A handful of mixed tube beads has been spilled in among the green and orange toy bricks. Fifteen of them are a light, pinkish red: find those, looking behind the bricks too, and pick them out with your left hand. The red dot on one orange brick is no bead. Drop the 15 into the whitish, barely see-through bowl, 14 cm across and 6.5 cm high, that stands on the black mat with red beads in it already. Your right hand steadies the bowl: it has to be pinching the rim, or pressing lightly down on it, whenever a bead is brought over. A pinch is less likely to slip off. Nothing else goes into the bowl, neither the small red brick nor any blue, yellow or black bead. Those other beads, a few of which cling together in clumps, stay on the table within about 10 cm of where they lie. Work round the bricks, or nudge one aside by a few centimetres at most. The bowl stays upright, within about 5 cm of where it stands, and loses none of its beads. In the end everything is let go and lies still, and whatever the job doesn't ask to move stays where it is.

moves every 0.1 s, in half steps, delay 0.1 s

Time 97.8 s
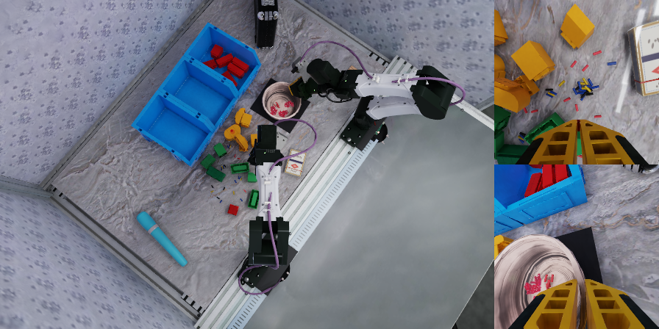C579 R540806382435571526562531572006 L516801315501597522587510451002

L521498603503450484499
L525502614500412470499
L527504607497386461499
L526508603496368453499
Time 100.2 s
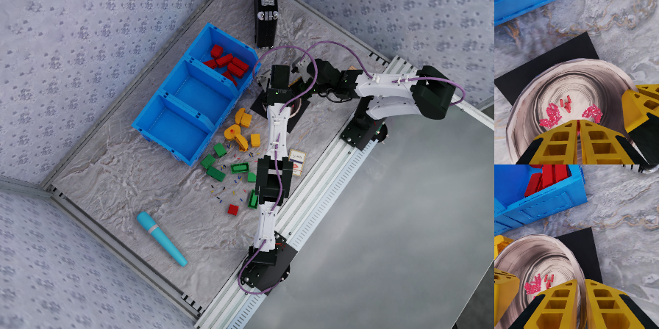C579 R540806382435571526562531572006 L529803369509593537584473547002

L497504497
hold
hold
hold
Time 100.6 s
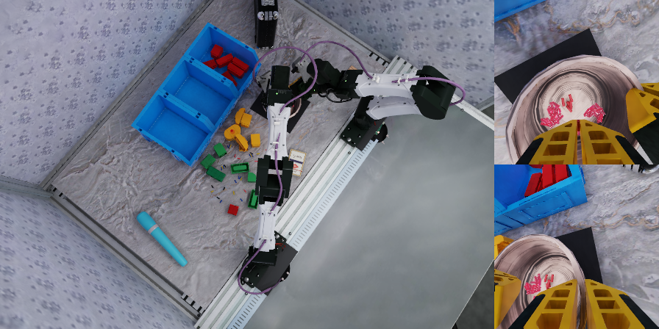C579 R540806382435571526562531572006 L529804368509593536584474548002

hold
hold
L501496502500500500514
L501494502500502500508
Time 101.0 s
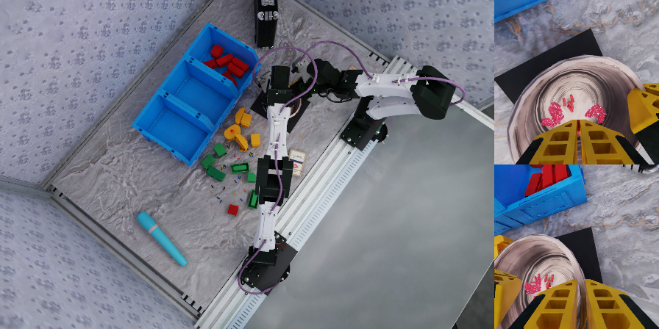C579 R540806382435571526562531572006 L528804368508593536584474548003

L497482492502500499505
L496472482
L488466441497488497512
L481446409495478493512
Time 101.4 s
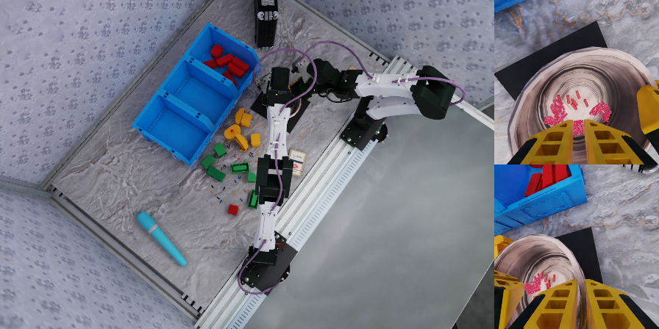C579 R540806382434571525562531573006 L528807366508594533584476549012

L472436378495446485508
R505502507 L459458347482416479500
R505502507 L456486350481392475500
R504502505 L455504359480380473500
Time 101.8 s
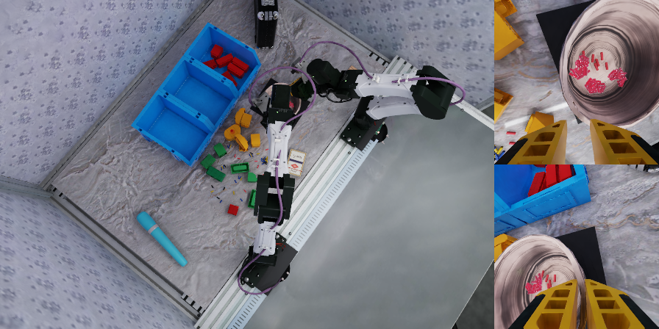C579 R540806382434571524561532573006 L528803346507596529569475568021

R503502503 L456506369486380477500
R503502503 L456502375491382482500
L460504391494412489500
L464510409496440495500
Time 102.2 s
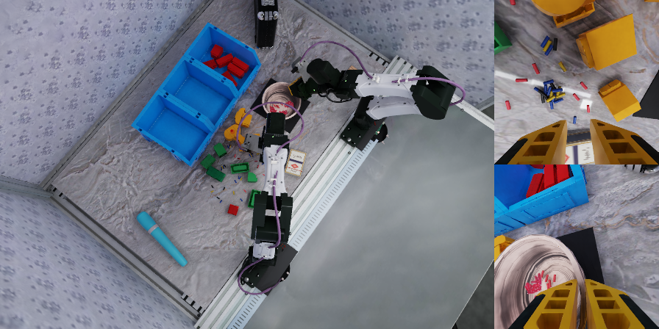C579 R540806382434571525561531573006 L523810320502599513522486597021

L470516434496464499500
L475520447494476500500
L480516473496484501500
L483510489498488501500
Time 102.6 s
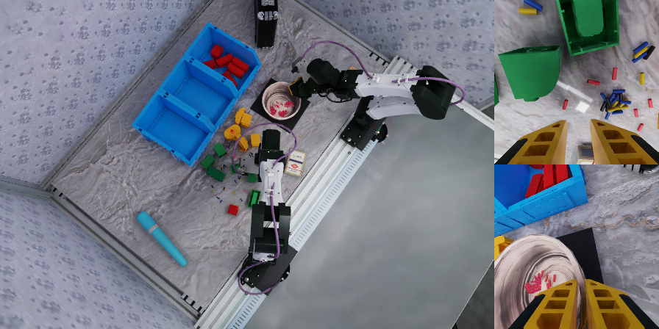C579 R540806382434571525562531572006 L519816306501600505504495600021

L486500503503492501500
L487498505503494501500
L486498503503494501500
L488498502502494499500
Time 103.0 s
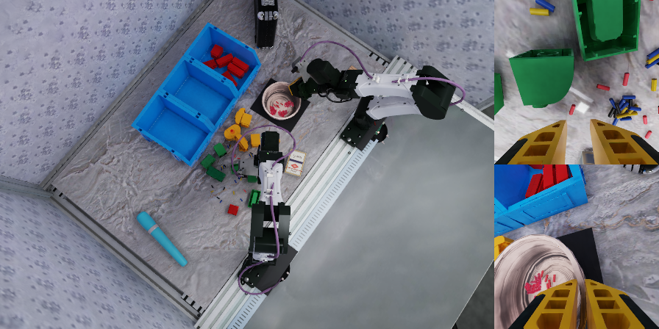C579 R540806382434571526562531572006 L519816305501600504503496600021

L488498502
L488498502
L492498501
L496498501
hold
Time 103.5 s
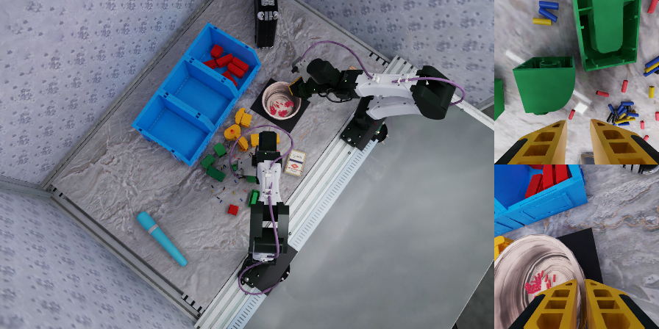C579 R540806383434571526562531572006 L518817305501600504500496600021

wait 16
L501504497496500501500
L502512495494500500500
L501518491492500501500
L500522489490500501500
L502526489488500502500
L502528487487500500500
L500526489488500502500
L501520491490502501500
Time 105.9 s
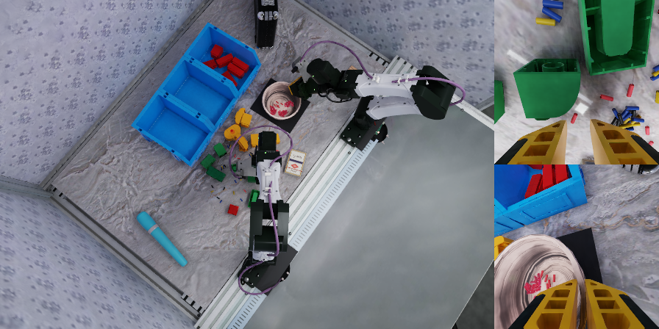C579 R540806383434571526562531572006 L517818305500600502499498600021

L501518491492502501500
L502516493492502501500
L502516493492502501500
L502516493492502501500
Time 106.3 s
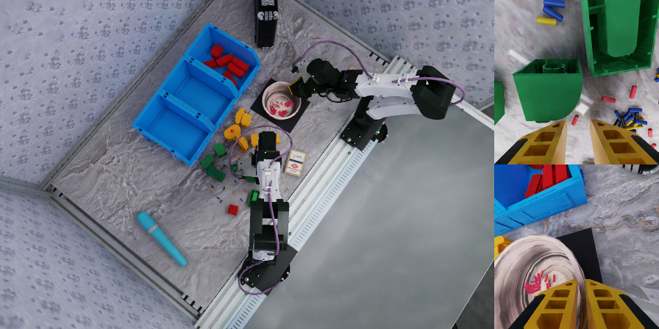C579 R540806383434571526562531572006 L517819304500600502499498600021

L502512493494502500500
L501504497
hold
hold
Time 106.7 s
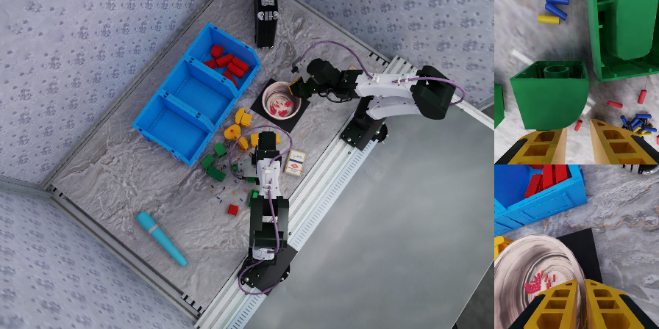C579 R540806383434571526562531572006 L517820304500600499499501600021

L501502497498500501479
L501502497498500501479
L501502497498500501492
L501504496498500501492
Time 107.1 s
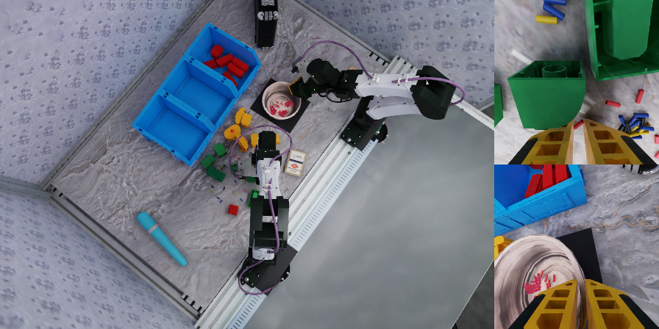C579 R540806383434571526562531572006 L517820304500600500499500600009

L501504496498500501492
L499474498511500500492
L499444498523500500492
L502402518540502499492
L508366546555502500492
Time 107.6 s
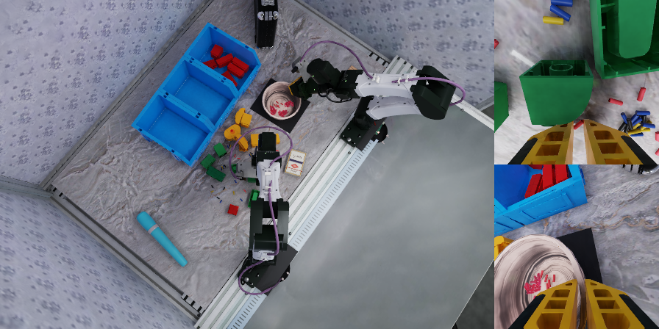C579 R540806383434571526562531572006 L517817304500600503499497600009

L506394542542502500492
L506434528525502500492
L503466516513502500492
L503476509509502501492
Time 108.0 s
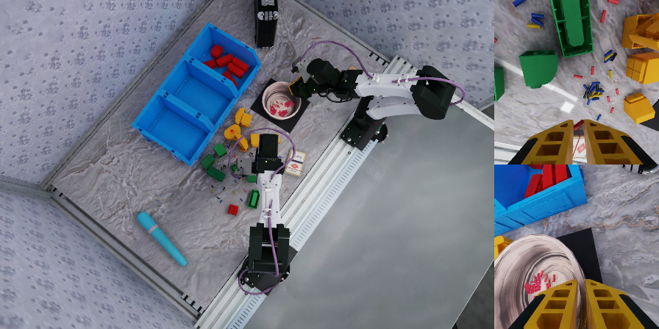C579 R540806383434571526562531572006 L518805308501598520500480598009

L503476509509502501492
L503474509509500501492
L501476510509500501492
L501478508509500501492
L498484507506500500492
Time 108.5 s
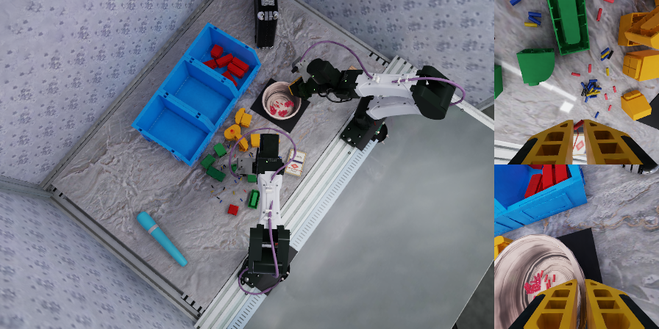C579 R540806383434571526562531572006 L518804309501598522500478598009

L499492503
hold
hold
hold
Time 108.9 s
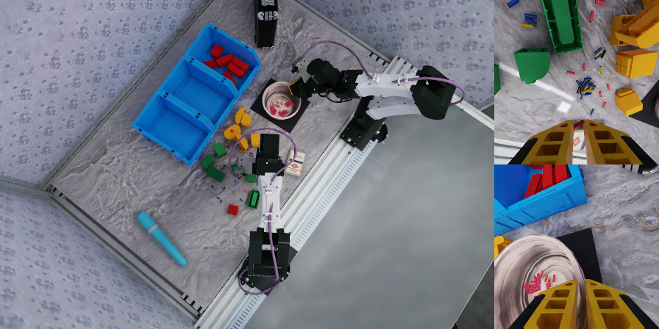C579 R540806383434571526562531572006 L518802309501597524500476597009

L502498518
L507494538502502499492
L515492584504524505492
L523500613501546510492
L527508630500582519492
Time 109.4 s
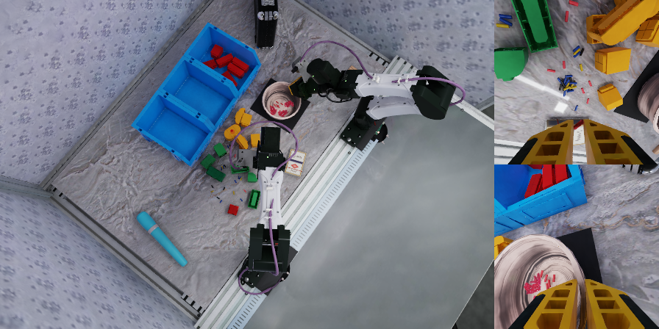C579 R540806383434571526562531572006 L519799315501596528501472596009

L527510630500608525492
L529512630504624530492
L533516630506634534492
L538526625507612527492
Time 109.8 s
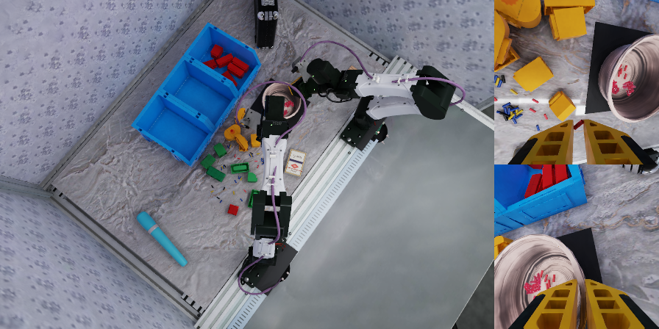C579 R540806383434571526562531572006 L521796339502595532543470585009

L539534622507590521492
L533546601506558511492
L532554586504536505492
L526560556498522501492
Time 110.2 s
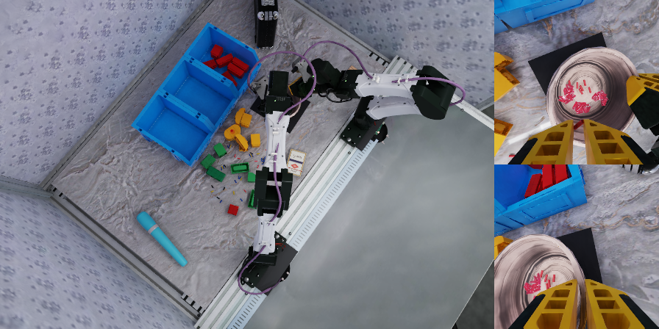C579 R540806383434571526562531572006 L525796362504592538580474554009

L525560540495516498492
L519554519494512496492
L515546507494510496492
L514540504494508496492
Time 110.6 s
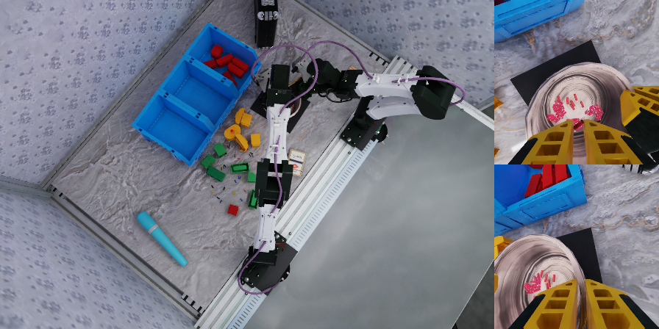C579 R540806383434571526562531572006 L526799368505592539583475550009

L514540504494508496492
L514540504494508496492
L514540504494508496492
L514534504496506495492
